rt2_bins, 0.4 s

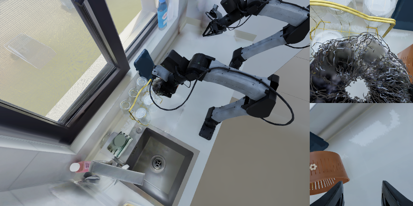R 243 -183 241, 64 14 -76, -37 -81 -46, 42. L 303 255 240, 53 8 -84, 15 -99 0, 82. Camera 124 560 818, 27 -33 -91, -87 -49 -8

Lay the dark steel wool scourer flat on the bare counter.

0 129 100 139 108 138 132 147 119 89 124 128 130 117 58
